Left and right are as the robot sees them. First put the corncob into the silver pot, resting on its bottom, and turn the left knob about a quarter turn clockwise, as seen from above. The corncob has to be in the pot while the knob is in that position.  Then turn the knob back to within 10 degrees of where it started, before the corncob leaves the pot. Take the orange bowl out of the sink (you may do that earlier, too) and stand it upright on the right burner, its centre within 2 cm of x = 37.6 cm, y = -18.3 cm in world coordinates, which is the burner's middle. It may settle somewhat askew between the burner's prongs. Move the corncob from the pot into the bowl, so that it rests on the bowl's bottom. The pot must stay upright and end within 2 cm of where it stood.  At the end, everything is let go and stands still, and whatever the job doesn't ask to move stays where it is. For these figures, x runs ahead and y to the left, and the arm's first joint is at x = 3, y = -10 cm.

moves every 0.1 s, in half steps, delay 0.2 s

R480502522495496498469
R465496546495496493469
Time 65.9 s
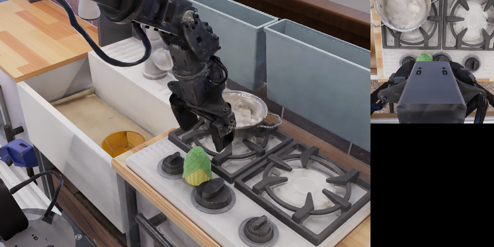C536 R507590366522596514432505573056

R457498553494490494483
R454500556492490494500
R453500559494490494500
R451502561494488496500
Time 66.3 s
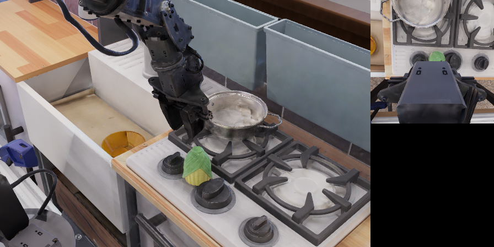C536 R499592373525597507430513570026

R453506559492490494500
R453508561492490494500
R453510561492490494500
R453514559494490494500
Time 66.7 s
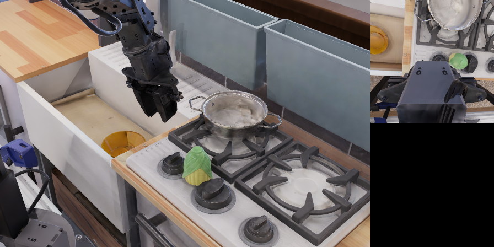C536 R491593383527596502426519564026

R453518561494490494500
R454520558492490496500
R456524557492492496500
R459528559494492494500
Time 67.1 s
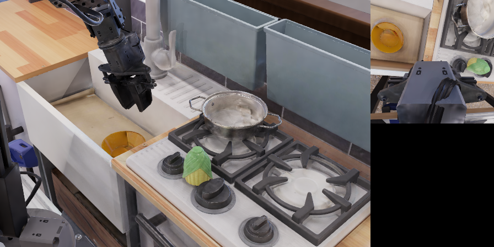C536 R482597393530595496422527557026

R460530554492492494500
R461536552492492496500
R463542551492492494500
R464542548494494494500
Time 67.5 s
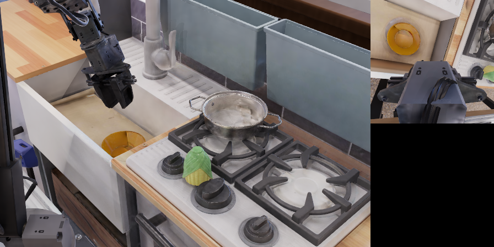C536 R473604404534593490419535548026

R464548544494492496500
R473550537494494496500
R477542531494496496500
R483534525497496497500
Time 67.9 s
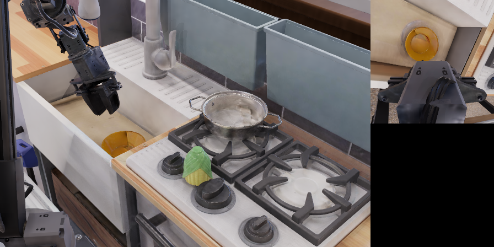C536 R467612411538592485418540541026

R486526522499496498500
R490520520501498497500
R491516518501498497500
R493514515
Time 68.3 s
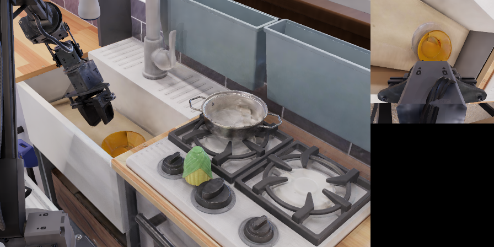C536 R464620414540590482418544537026

R493510515502500499500
R494508515
R494508513502500499500
R492508513
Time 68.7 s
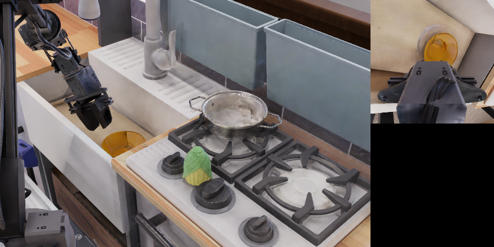C536 R463623416541589481418545535026

R494506513502500499500
R498500511
R499498509
R499494509
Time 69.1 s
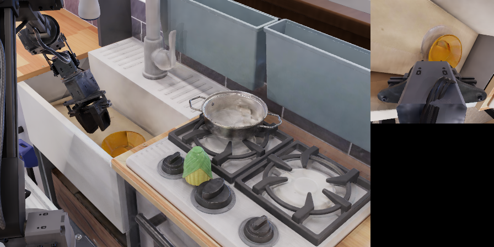C536 R462625417542589479418546534026

R499494509
R498494507
R499494509
R499496509
R501494508
R499494509
R499496509
R499494509
R498496507
R499496509
R508510504
R515522499504502501500
R515518501506504500500
R515516501506504500500
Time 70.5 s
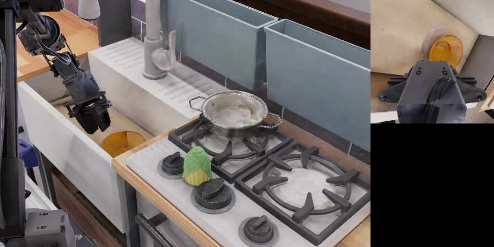C536 R462626418542589481418546534026

R515516499504504501500
R517514500504506501500
R518510502504506501500
R516510503506506500500
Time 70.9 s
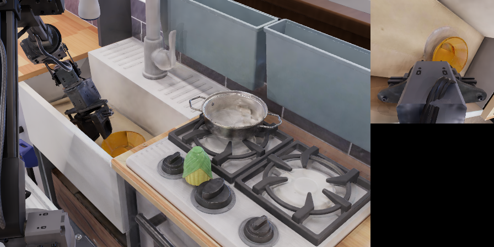C536 R463630416541589481417545532026

R516510503506506500500
R514510504504506501500
R512508504504504501500
R510504505506504500500
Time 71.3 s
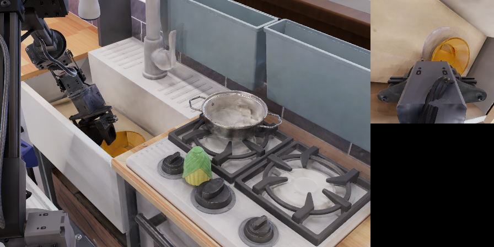C536 R464632416541589481417545533026

R509500507506504498500
R509498507504504499500
R507498508504504501500
R507496508506504500500
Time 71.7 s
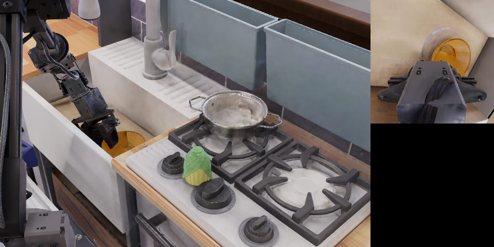C536 R465634415541589481417545534026

R506496506506504500500
R507496508504504501500
R508496510506504500500
R507496508506504500500
R505494509506504500500
R506494511506504500500
R506496511506504500500
R507496508504504501500
R507496508504504501473
R507496508506504500473
R506496506506504500487
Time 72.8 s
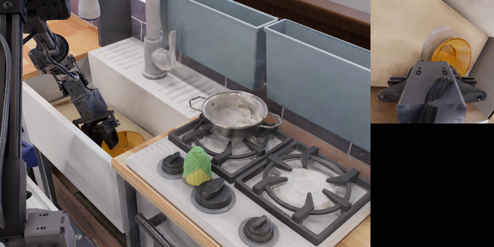C536 R465634415541589480418546533020

R505498509506504500494
R505498509507506502494
R505498509507504502494
R510470503504500501494
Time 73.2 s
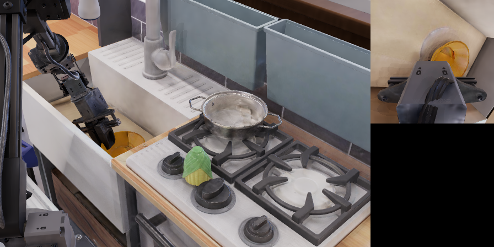C536 R465633415542588480418547533006

R515442499504498501494
R521418488504494499494
R528398488508492497494
R533392484507492495494
R536392483507492495494
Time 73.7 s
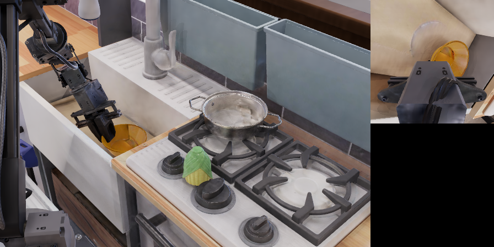C536 R467625412543588481416547528006

R533392486507492495494
R529390492507492495494
R528390495507492495494
R526392495508492497494
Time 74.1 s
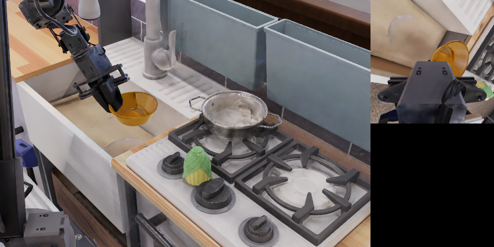C536 R472605408547586484416550520006

R521432499508498499494
R514468504510502499494
R508488506506502500494
R506488506506502500494
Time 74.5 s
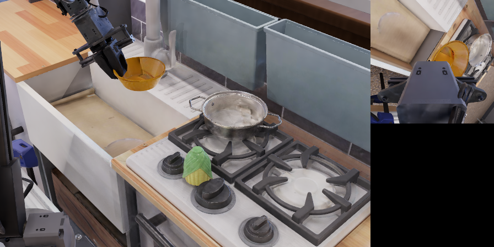C536 R476591406550586486415551514006

R508488506506504500494
R508490504506504500494
R506490504506504500494
R506488506506504500494
R508490504506504500494
R508492504506504500494
R508490504506504500494
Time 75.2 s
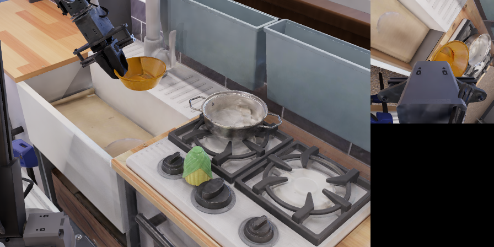C536 R476591406550586486415552514006

R508490504506502500494
R506490504506502500494
R506488506508504499494
R530488490508504499494
R555488470509504501494
R562488466507504502494
R566486464508506499494
R566486464508504499494
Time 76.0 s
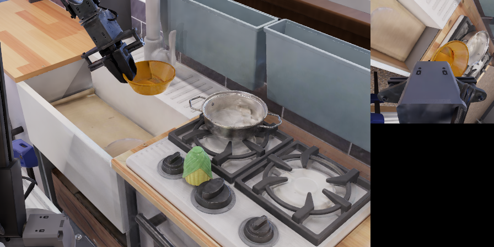C536 R481591402549586486415551514006

R563488463508504499494
R565488463508506499494
R567486460508506499494
R565486463508506499494
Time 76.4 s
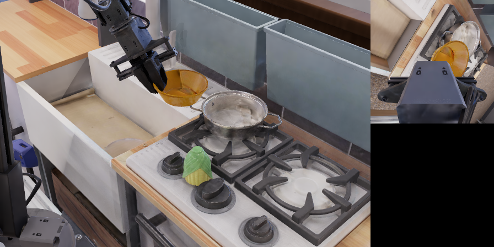C536 R492591394549586486415550514006

R567488462508506499494
R567488460508504499494
R565488461508506497494
R566488458509506497494
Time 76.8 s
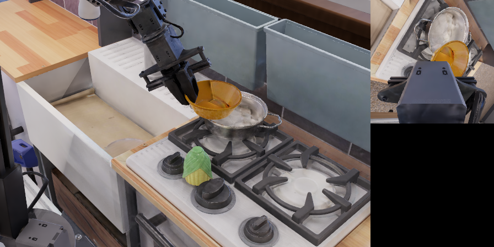C536 R504591386547587486414549514006

R568490457508504497494
R565490456508506497494
R563498457508506497494
R563506455508506497494
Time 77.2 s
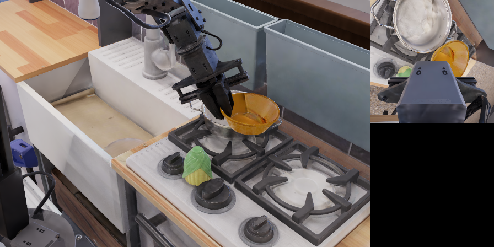C536 R516591378546588487414548515006

R560508458508506497494
R552514461505506496494
R542516469503506497494
R531518474
